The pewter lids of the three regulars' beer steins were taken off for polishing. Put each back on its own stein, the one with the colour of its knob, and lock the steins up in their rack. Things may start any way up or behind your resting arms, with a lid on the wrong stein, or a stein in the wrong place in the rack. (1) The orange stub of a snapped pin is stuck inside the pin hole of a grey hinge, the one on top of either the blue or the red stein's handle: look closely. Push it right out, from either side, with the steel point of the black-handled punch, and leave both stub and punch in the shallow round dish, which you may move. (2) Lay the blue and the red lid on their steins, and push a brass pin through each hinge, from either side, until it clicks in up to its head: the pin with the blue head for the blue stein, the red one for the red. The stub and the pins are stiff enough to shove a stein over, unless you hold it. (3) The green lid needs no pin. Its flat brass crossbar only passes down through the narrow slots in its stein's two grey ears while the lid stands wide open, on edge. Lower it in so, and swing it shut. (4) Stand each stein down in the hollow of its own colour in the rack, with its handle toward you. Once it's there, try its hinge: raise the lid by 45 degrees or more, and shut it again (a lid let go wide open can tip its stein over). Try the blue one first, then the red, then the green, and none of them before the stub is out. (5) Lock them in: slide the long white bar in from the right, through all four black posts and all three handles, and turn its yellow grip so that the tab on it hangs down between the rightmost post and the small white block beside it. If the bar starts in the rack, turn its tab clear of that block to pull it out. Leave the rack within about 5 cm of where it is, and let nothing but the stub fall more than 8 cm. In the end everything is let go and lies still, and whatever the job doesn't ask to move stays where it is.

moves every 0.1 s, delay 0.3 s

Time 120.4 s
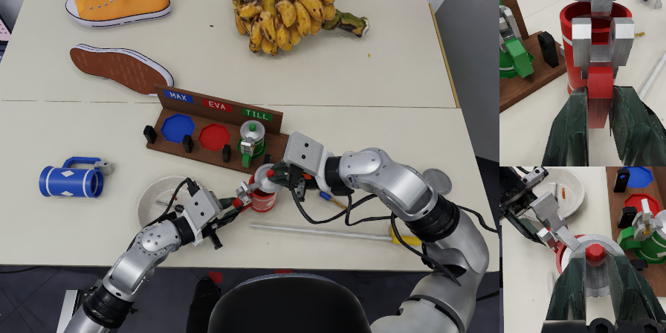C567 R508635303423560520527502596015e574617267 L496651295580536549553499415014e436635232

R494505495
R494505495
R494505493 L501498500
R500500500500500500490 L502497499
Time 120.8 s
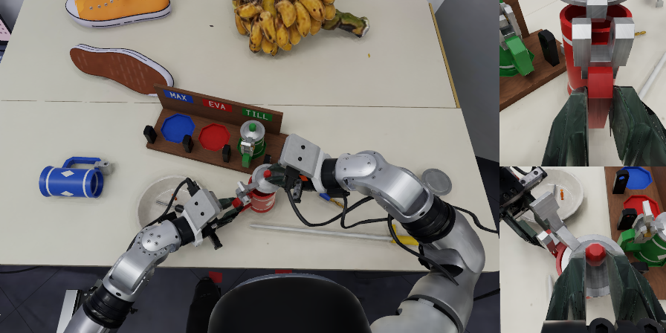C567 R506636304423559523528500596015e573618267 L496652295579537549553499415014e436635232

R500500500 L502497499
L502497499
L501498499
R499502498
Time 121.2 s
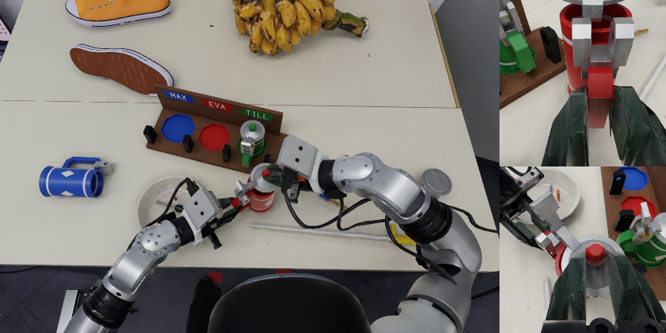C567 R506635304423559524529498596015e573618267 L495652295579537549554499416014e436635232

R499502498
R500500498
R501499499
R503499499
R505500499
R504501499
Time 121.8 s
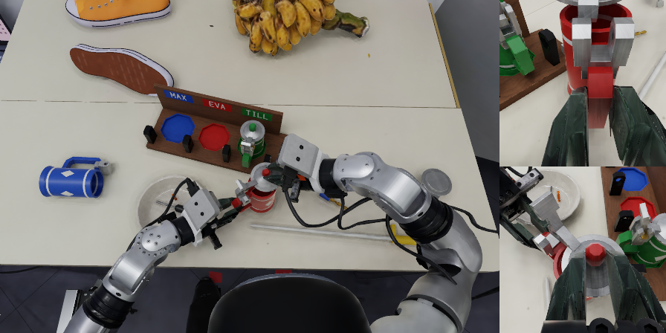C567 R506635304423559524529499596015e573618267 L496651295579536549553499415014e436635232

R503501500 L499501501
R503501500 L498502502
R503501500 L499502502
R502501500 L499502501
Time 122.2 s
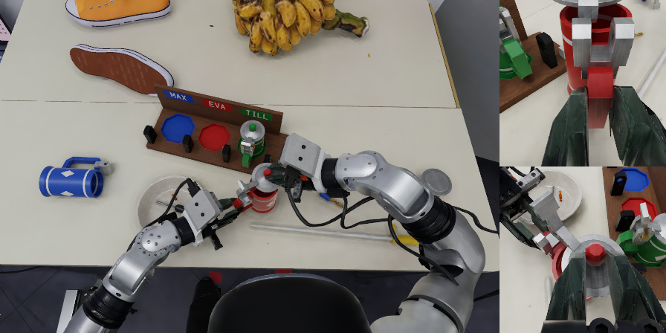C567 R507635304422559523528499596015e574618267 L496651294580535548552499415014e436635232

R502501500 L499502501
R502501500 L499502501
R502501500 L499502501
hold
